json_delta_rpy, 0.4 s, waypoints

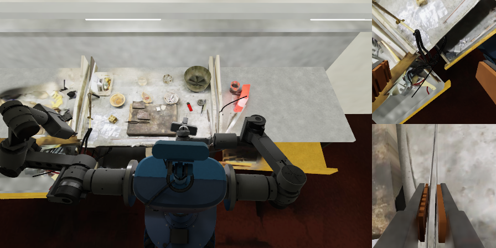R 391 -2 67, 55 0 -84, -12 -99 -7, 6. L 222 486 342, 29 -2 -96, -64 -74 -18, 68. Camera -165 -13 1140, 47 0 -88, 4 -100 2

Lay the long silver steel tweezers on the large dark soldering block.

{"right": {"position": {"x": 11.9, "y": 34.1, "z": 3.5}, "rotation": {"roll": 0.3, "pitch": 0.0, "yaw": 28.3}, "grip": 0.00}, "left": {"rotation": {"roll": 0.0, "pitch": -0.1, "yaw": 0.0}}}
